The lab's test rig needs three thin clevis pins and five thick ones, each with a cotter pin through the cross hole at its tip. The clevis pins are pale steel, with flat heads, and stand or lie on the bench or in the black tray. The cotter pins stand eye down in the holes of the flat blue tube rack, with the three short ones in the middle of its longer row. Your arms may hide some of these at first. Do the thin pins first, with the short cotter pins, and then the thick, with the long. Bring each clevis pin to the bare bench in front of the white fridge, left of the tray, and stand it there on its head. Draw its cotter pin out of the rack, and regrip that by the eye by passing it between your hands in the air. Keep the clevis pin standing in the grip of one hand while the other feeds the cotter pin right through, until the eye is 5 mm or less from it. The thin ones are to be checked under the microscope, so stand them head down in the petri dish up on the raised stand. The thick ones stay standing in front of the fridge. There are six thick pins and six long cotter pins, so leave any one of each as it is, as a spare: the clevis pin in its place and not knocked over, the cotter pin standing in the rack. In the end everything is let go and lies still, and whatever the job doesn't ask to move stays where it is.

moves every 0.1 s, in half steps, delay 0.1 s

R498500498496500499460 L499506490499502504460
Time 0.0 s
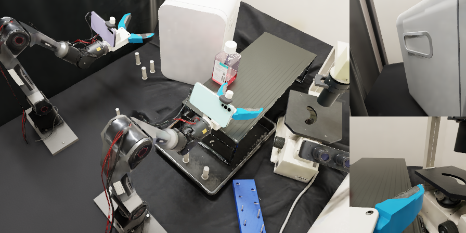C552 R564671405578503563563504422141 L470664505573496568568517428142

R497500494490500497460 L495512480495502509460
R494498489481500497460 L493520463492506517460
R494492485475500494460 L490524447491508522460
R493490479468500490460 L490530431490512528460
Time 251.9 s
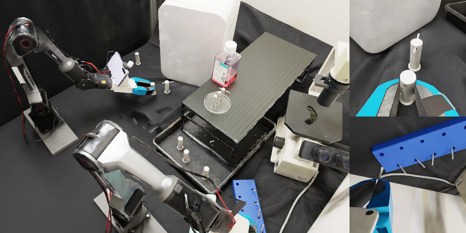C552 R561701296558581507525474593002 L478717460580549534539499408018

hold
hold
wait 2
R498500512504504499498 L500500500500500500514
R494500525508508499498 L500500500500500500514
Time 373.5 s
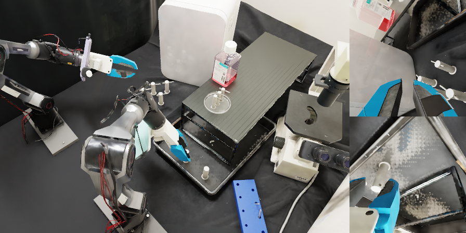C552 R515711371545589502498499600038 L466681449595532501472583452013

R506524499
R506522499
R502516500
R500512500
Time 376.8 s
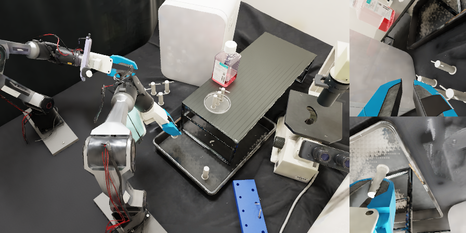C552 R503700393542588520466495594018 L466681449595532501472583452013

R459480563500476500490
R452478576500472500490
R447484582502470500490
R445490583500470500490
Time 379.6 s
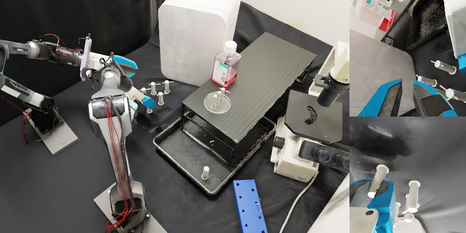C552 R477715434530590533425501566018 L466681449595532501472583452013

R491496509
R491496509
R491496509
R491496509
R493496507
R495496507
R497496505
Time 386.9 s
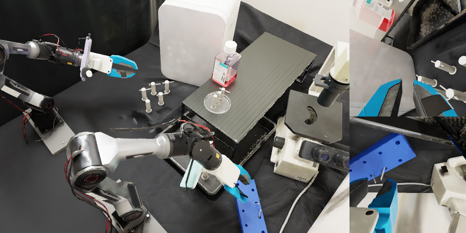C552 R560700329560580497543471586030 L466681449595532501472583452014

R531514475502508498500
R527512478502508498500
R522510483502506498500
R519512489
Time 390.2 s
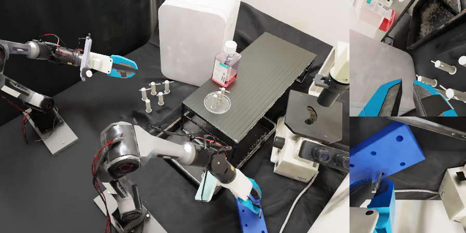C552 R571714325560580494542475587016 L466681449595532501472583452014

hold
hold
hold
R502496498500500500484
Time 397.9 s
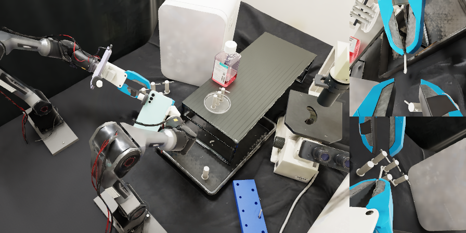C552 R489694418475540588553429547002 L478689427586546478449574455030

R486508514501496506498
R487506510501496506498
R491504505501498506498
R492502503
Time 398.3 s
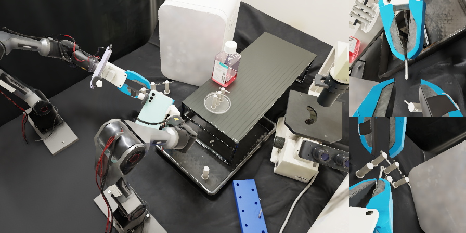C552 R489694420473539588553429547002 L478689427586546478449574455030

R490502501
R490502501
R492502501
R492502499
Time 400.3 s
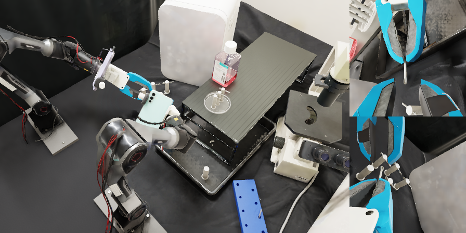C552 R488694420472538588554430547002 L480691426586547478449573455030

L518504499
L518504499
L512502500
L508498501
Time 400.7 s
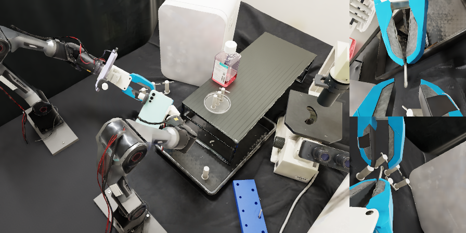C552 R488694420472538588554430547002 L482692426586547478449573455030

L504496499
L502496500
hold
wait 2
L502498500500500498470
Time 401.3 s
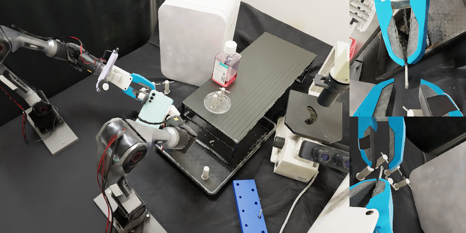C552 R488694420472538588554430547002 L482692426586546478449573455030

L502498500500500500470
L500500500500500500485
hold
hold
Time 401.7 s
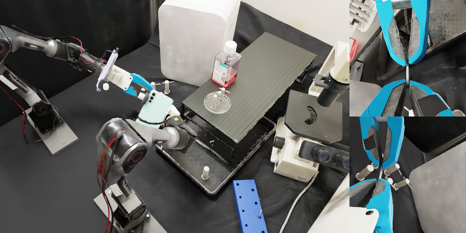C552 R488694420472538588554430547002 L483692426586546478449574455004

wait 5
R500500500500500500532
R500500500500500500532
R500500500500500500522
R500500500500500500505
hold
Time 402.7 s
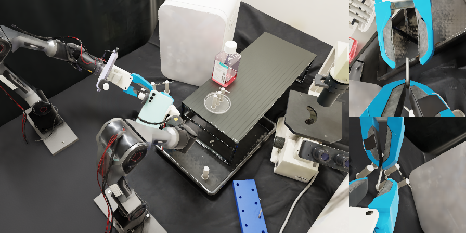C552 R488694420472538588554430547033 L483692426586546478449574455004

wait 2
R502498488500502502500
R504494475501504506500
R502496469502508512500 L492504501496498501497
R500498470503512518500 L486510504490494503497
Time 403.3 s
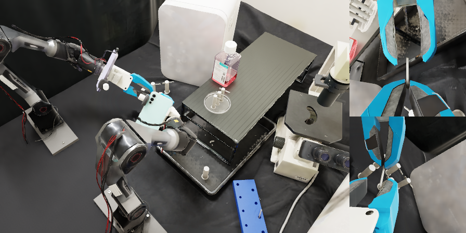C552 R488695418473537589557432546033 L483692426586546478449574455004

R491508477502518526500 L475516506482492505497
R488512486503524532500 L464520505476490503497
R485520494501530534500 L454524505470486502497
R482526503501532534500 L450526503466484503497
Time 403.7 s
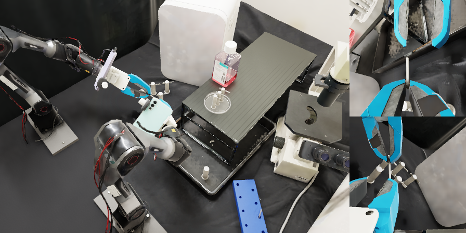C552 R484698414477533591573444539033 L477696429586547479450567445004

R479532509497530537500 L448524505462480501497
R484538512495530537500 L451522507458476502497
R486542518491530538500 L454522507458476500497
R487540522489532538500 L458522506456474500497
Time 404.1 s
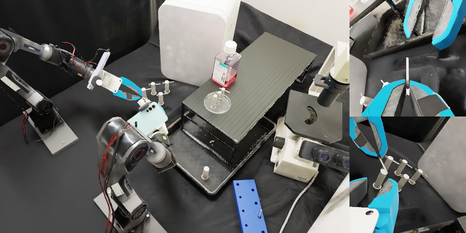C552 R478704415485532594588462527033 L469701431587545481457553427004

R490536526490530540500 L460522506456474500497
R492536527488532542500 L464522505455474498497
R492538529490530542500 L468520503455474498497
R492536531490528540500 L470520502455474498497
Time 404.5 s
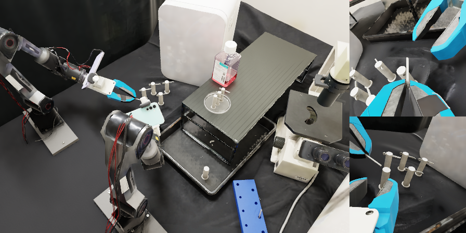C552 R474710420492535593597482514033 L462707434589543485469534411004

R494536531492524531500 L478516501459478498497
R496526531498520525500 L484512500465482497497
R500518530501516518500 L490506497471486498497
R502504526504510512500 L495500497479490497497
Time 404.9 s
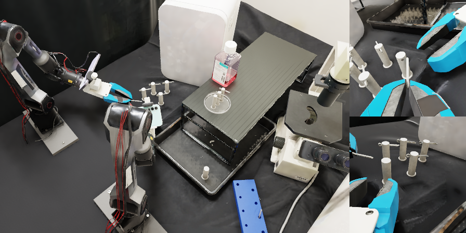C552 R472718423498540591600497504033 L458711435590541487479517404004

R503500524503506508500 L497500494481492497497
R501500522505504505500 L497500494483494496497
R501502522505504505500 L497500494483494496497
R501504520505504505500 L497500494483494496497
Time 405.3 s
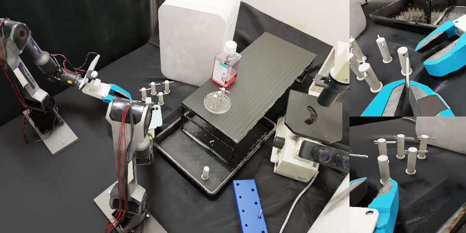C552 R472720424499541591600499502033 L457712436590541488482510402004

R501498518505504503500 L499498490485496496497
R502492516505502503500 L499502490486496498497
R502488514 L499504490484496498497
R502488512 L501502490486496498497
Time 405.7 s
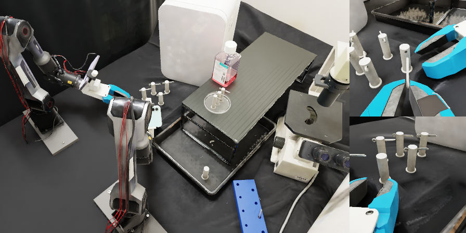C552 R472721426500540592600500500033 L456714436590541487484505401004

R501490510 L501496490490496497497
R501490510 L503492492493498497497
R501492508 L503492492493498497497
R501494504 L503492492493498497497
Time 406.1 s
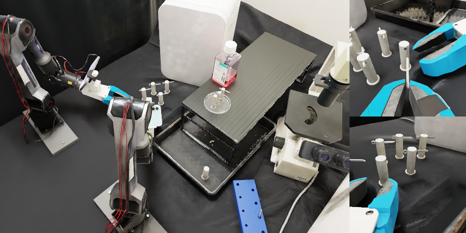C552 R472720427500539592600500500033 L456714435590541487485502401004

L503490493493498497497
L501492494495498497497
L501494496
L502496498
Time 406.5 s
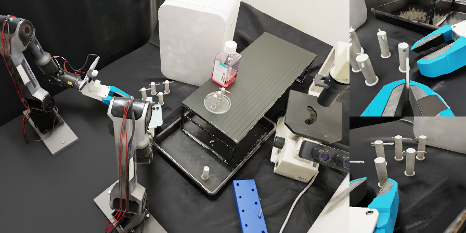C552 R472720427500539592600501500033 L456714434591539487486500401003

hold
hold
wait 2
R499504510
R501508518
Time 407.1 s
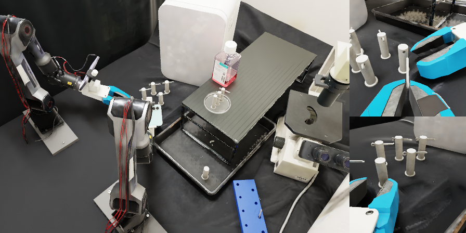C552 R472720427500539592600501500033 L457713435591539487486500401003

R500510526
R499510524
R499510522
R498510516
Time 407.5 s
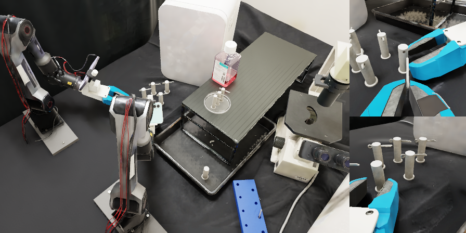C552 R473721432499538593600501500033 L457713435591539487486500401003

R499510510
R501512508
R501514510
R500514514
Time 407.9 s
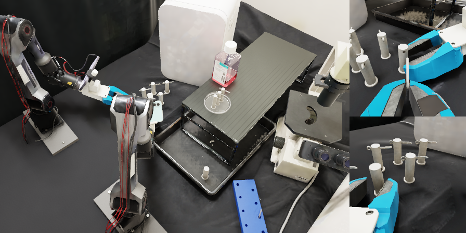C552 R472722434499537593600501501033 L457713435591539487486500401003

R499512510
R501510504
R502510500
R502508498
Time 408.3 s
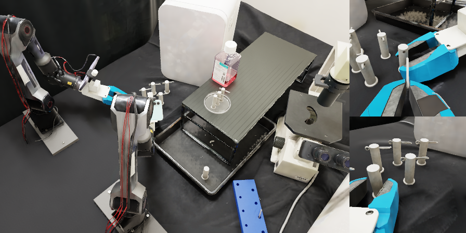C552 R472722435499538593600501501033 L457713435591539487486500401003

R502508498
R500506498
R500506498
hold
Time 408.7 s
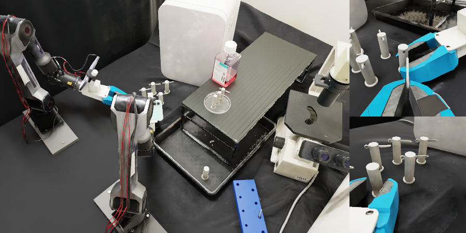C552 R472723435499539592600501500033 L457713435591539487486500401003

hold
hold
hold
R500500500500500500466 L502500500
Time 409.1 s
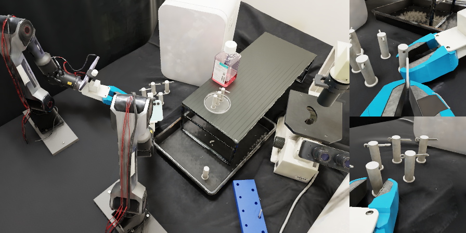C552 R472723435500539592600501500033 L457713435591539487486500401003

R500500500500500500466 L506502501
R500500500500500500481 L510502503
R500500500500500500481 L512502500
R500500500500500500481 L512502502
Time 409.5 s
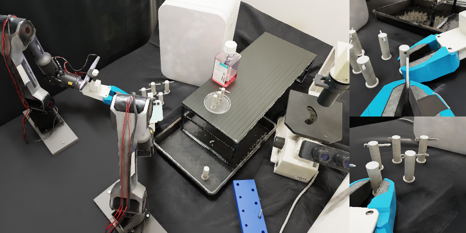C552 R472723435500539592600501500020 L458713435591539487487500401003

L512504502
L510506503
L508506503
L505506503
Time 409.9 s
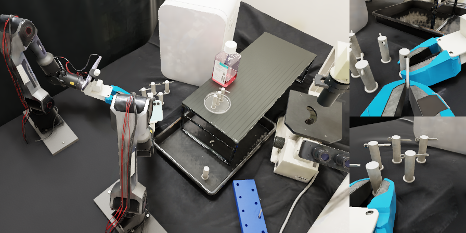C552 R472723435500539592600501500020 L460713435592538487487499401003

L501508504
L498508502
L498508502
L498508502
L498508502
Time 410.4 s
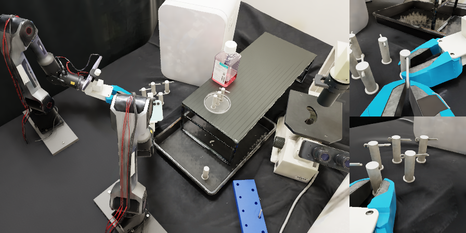C552 R472723435500539592600501500020 L460713435592538488487500401003

L498508500
L500506498
L500502498
hold
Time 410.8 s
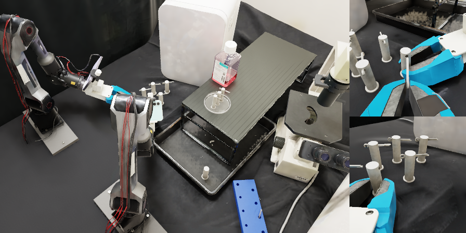C552 R472723435500539592600501500020 L460714435591539487486500401003

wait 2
L502498502
L506498501
L508498501
L508498503
L507498503
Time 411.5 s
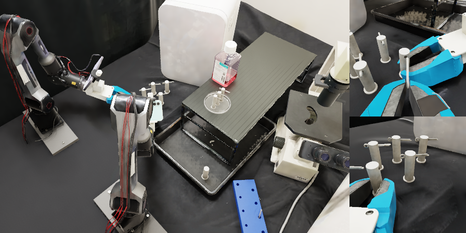C552 R472723435500539592600501500020 L461714435591539487486500401003

L505500503
L503500504
L503500504
L503502504
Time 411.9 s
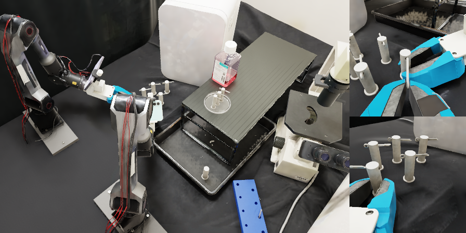C552 R472723435500539592600501500020 L461714435591539487486500401003

L503502504
L503502504
L503500504
L503500504
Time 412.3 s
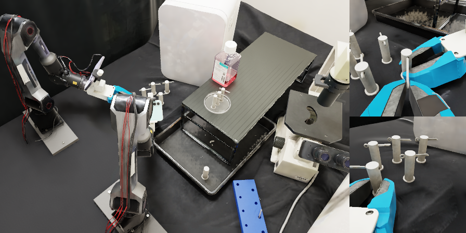C552 R472723435500539592600501500020 L461714435591539487486500401003

L503502504
L503502504
L503500504
L501500504
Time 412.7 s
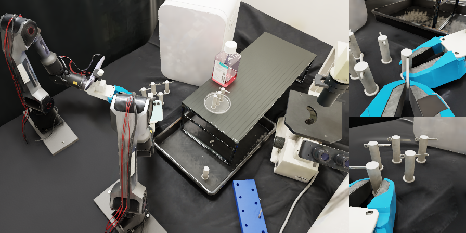C552 R472723435500539592600501500020 L462714435591539487486499401003

L501500504
L501500504
L501500504
L501500504
L501500504
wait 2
L500498500499494506497
L500494498500488512497
L499494496499484518497
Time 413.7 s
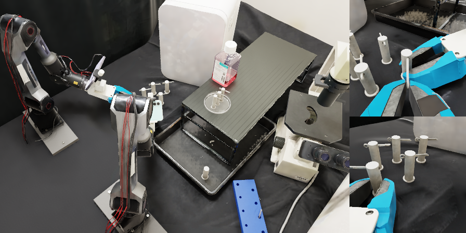C552 R472723435500539592600501500020 L462714435590542488487501401003

L497494494497480521497
L497494492495478521497
L497496492495478519497
L497496494495478519497
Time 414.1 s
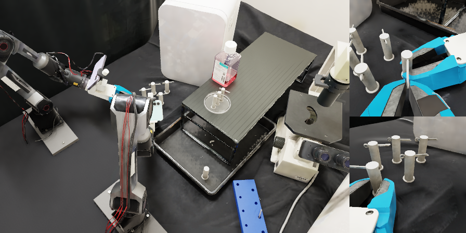C552 R472723435500539592600501500020 L462713434586552497497499400003

L497494494497480521497
L502496498498486514497
L506500501499492508497
L512502500
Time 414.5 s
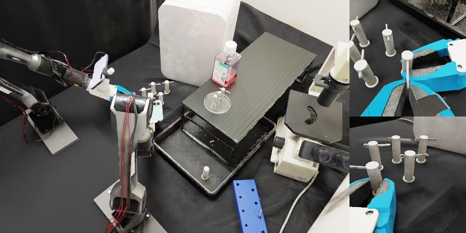C552 R472723435500539592600501500020 L463712434581558503505498400003

L518502501
L522502501
L522502501
L516502502
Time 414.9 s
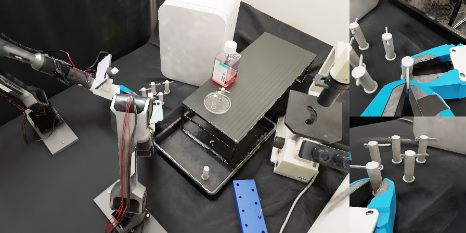C552 R472723435500539592600501500020 L467712434581559504506497400003

L514502502
L512502500
L512502500
L514502500
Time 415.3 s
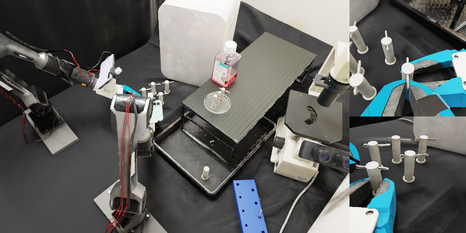C552 R472723435500539592600501500020 L469712434581559504507497400003

L514502500
L508502499
hold
hold
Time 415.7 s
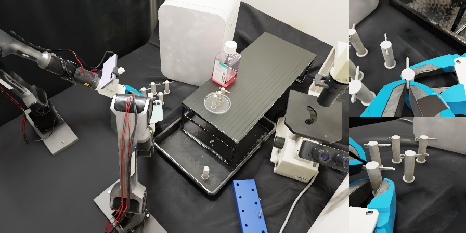C552 R472723435500539592600501500020 L471712434581559504507497400003

hold
hold
hold
hold
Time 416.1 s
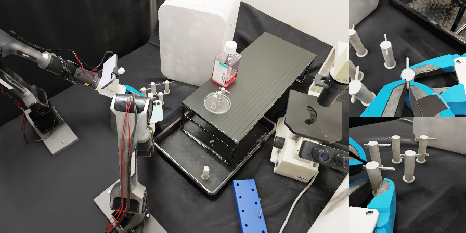C552 R472723435500539592600501500020 L471712434581559504507498400003

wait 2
R500500500500500500514 L498502498502500500514
R500500500500500500510 L498502498502500500511
R500500500500500500507 L498502500500500500507
hold
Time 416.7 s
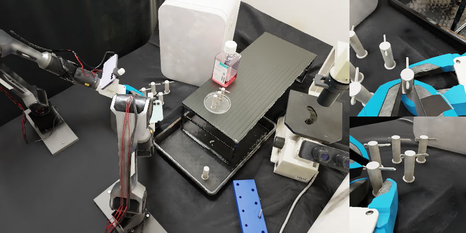C552 R472723435500539592600501500029 L471712434581559505506500400014

hold
hold
L494498499
L490494499496500501500
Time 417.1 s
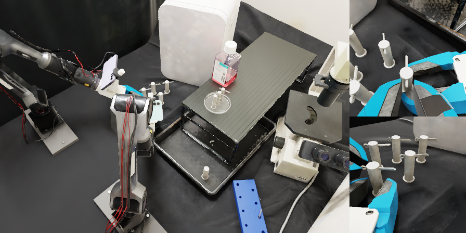C552 R472723435500539592600501500029 L471713434580560504506499400014

L482488499
L477482495
R501494490 L473476494
R501490478 L471474494498500498500
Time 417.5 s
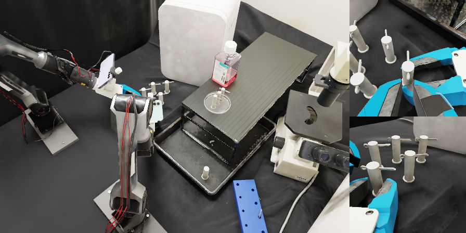C552 R472723435500539592600501500029 L467711434580560504506498400014

R501478464498502500500 L473450496502498488500
R502466455 L477430493509498477500
R503470465 L485436494509498477500
R504460459499500504500 L491432495512498474500
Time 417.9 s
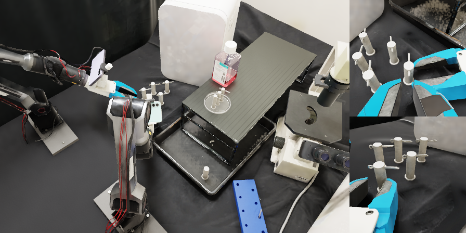C552 R472719429500539592600501500029 L462703434585553507508501400014

R503446451497500508500 L493422497514496470500
R502432441497500510500 L496422499515496467500
R499430436497498508500 L496430503514496472500
R499444439497498505500 L497450507513496480500
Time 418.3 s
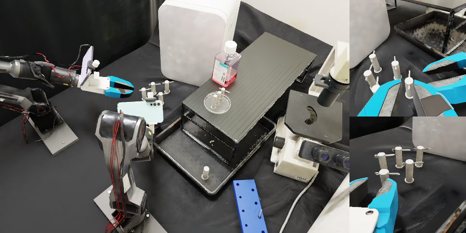C552 R473707422499538592600505499029 L462691433592537512511506401014

R498458448 L497462505510498486500
R498472458 L497474505507498491500
R500488474 L498484502503500495500
R501490478498502498500 L500490502
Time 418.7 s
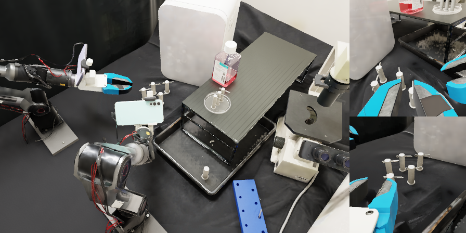C552 R472700415497539592600505501029 L461687434594532514512509401014

R503488479499502496500 L502492500
R501486480 L502490498
R499488482 L504490497
R500494484500500498500 L504490497
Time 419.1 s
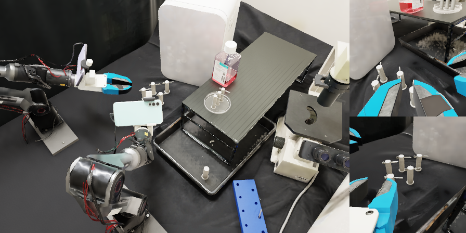C552 R473697413499538592600504500029 L461687434594532514512510401014

R502494484499502496500 L504490497
R502492486 L502490498
R504492485 L502492500
R502494488500502498500 L502494500
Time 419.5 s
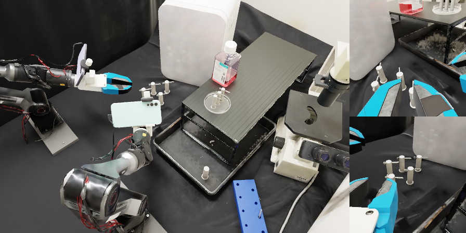C552 R473696411500538592600502499029 L461686434594531514512510401014

R501498492 L502496500
R499502494
R501502496
R501502496
